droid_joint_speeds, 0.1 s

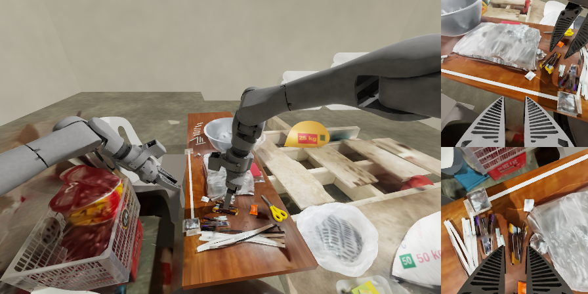R joints 54 -18 -119 -87 82 -57 22, 501 -8 58, 3 14 -99, 97 -25 0, 41. L joints 6 64 45 -99 -27 43 -59, 564 203 85, 24 -52 -82, -91 -42 0, 39. Base. Camera 37 24 601, 84 -1 -54, -1 -100 0

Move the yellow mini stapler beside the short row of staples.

[0.38, -0.29, 0.04, -0.40, 0.09, -0.17, 0.10, 0.65, 0.00, 0.00, 0.00, 0.00, 0.00, 0.00, 0.00, 0.66, 0.000, 0.000, 0.00]
